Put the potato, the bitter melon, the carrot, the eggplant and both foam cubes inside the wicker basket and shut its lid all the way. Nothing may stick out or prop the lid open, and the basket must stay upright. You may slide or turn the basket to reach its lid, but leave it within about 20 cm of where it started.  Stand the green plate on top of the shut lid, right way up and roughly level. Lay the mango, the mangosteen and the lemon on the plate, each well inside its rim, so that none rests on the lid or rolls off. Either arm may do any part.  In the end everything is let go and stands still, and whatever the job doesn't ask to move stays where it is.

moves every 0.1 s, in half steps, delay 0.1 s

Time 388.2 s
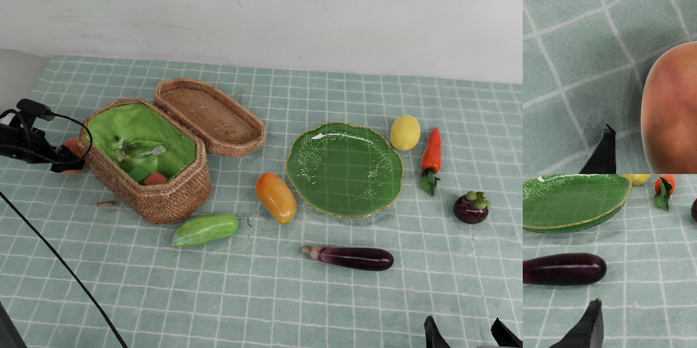C556 R573660287499538592600509497099 L393682379538586535586482452065

L499502508502498500460
L499502508502498500460
L499502508502498500460
L499502506500500502460
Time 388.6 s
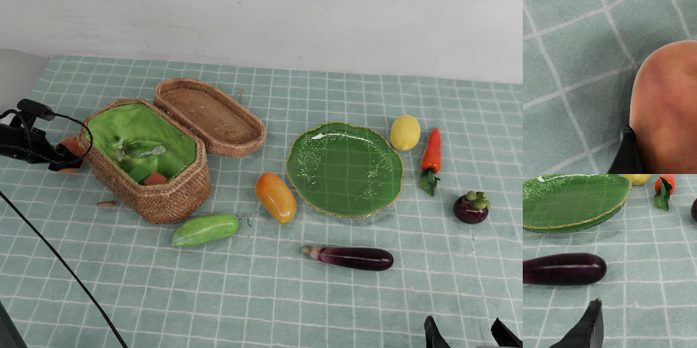C556 R573660287499538592600509497099 L393682379538585536586482452063

L498502504
hold
hold
hold
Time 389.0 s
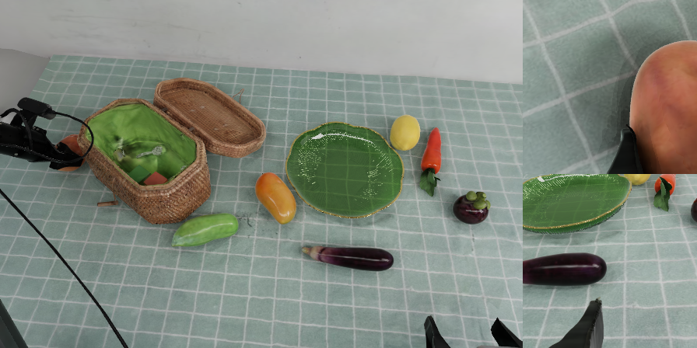C556 R573660287499538592600509497099 L393682380538585536586482452063

L495476494
L493452493
L482414482505498506490
L471380469509496511490
L478356464512492517490
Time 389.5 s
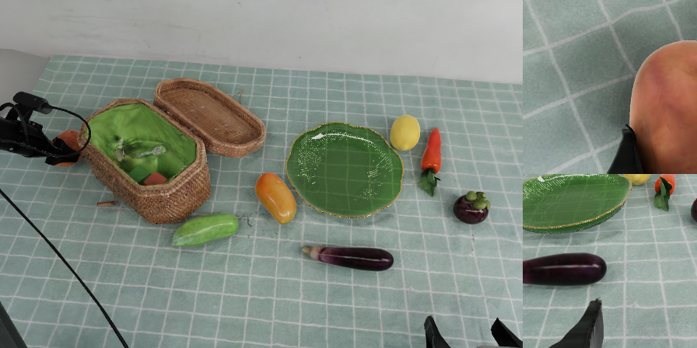C556 R573660287499538592600509497099 L391673380535586539587486452063

L486352461512490521490
L518370466507492523490
L545388471503494524490
L566418479498498520490
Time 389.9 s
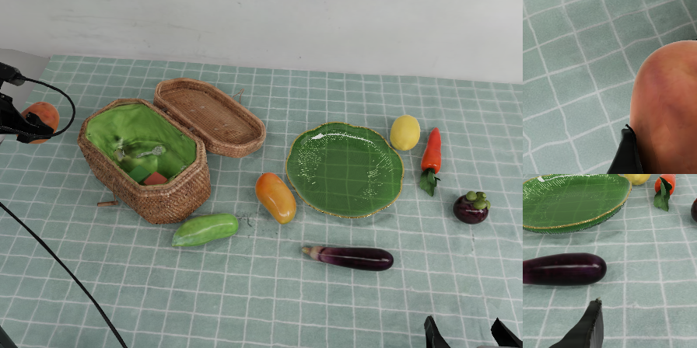C556 R573660287499538592600509497099 L389652377522586547590501457063

L575438484498498516490
L575460488496498515490
L575470490494498515490
L576482494494498517490
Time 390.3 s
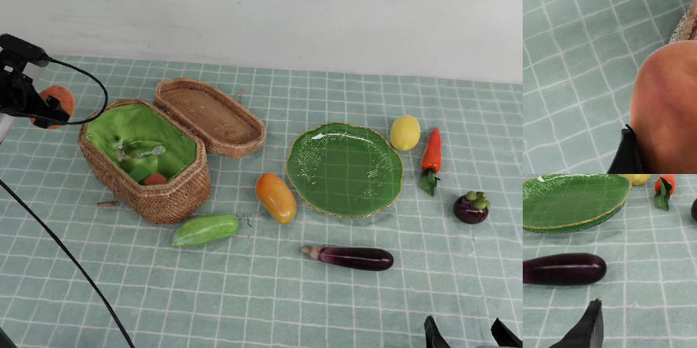C556 R573660287499538592600509497099 L404641376512588545589510456063

L578490496496498517490
L576500498496498517490
L574508500496498515490
L569522503496498515490
